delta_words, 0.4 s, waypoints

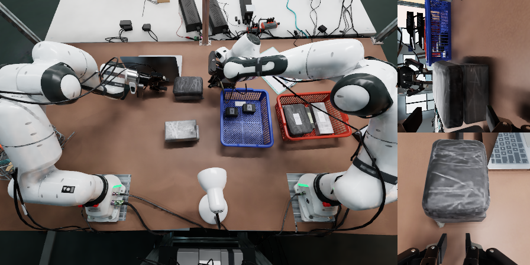R 49 841 586, -48 88 1, 3 0 100, 30. L -199 855 592, 94 34 -3, -34 94 0, 88. Camera 933, -2 95 32, 100 2 0

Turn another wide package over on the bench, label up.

R left 6 down 13 near 3 tipaway 0 open 1 L right 24 down 4 near 3 tipaway 0 open 1
